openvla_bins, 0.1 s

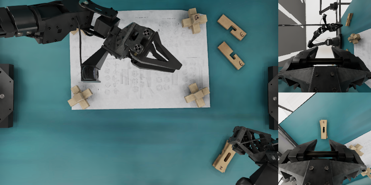R 279 156 615, -13 25 96, -84 -54 3, 47. L 64 -54 468, 85 52 0, -1 1 100, 55. Camera 698, 0 -2 -100

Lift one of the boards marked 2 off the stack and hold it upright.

128 128 128 128 128 128 190 128 128 128 128 128 128 227
